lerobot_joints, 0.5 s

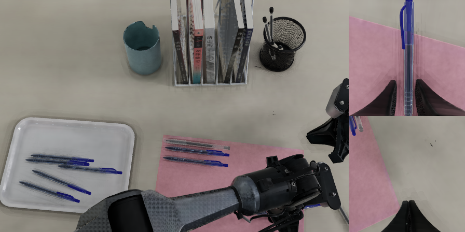R joints -21 115 -56 49 60 -110, 316 -269 36, 8 64 -76, 82 -47 -31, 0. L joints -71 141 -118 -1 66 13, 173 -184 15, 1 -8 -100, -99 -14 0, 20. Camera 3 -4 853, 40 2 -92, 1 -100 -2
{"right_j1.pos": -21.4, "right_j2.pos": 114.9, "right_j3.pos": -56.2, "right_j4.pos": 48.8, "right_j5.pos": 60.3, "right_j6.pos": -110.1, "right_grip.pos": 0, "left_j1.pos": -71.1, "left_j2.pos": 141.3, "left_j3.pos": -118.5, "left_j4.pos": -1.0, "left_j5.pos": 66.2, "left_j6.pos": 12.8, "left_grip.pos": 20}

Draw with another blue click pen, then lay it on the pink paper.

{"right_j1.pos": -21.4, "right_j2.pos": 114.9, "right_j3.pos": -56.2, "right_j4.pos": 48.8, "right_j5.pos": 60.3, "right_j6.pos": -110.1, "right_grip.pos": 0, "left_j1.pos": -71.0, "left_j2.pos": 140.3, "left_j3.pos": -117.2, "left_j4.pos": -1.5, "left_j5.pos": 65.0, "left_j6.pos": 13.2, "left_grip.pos": 0}
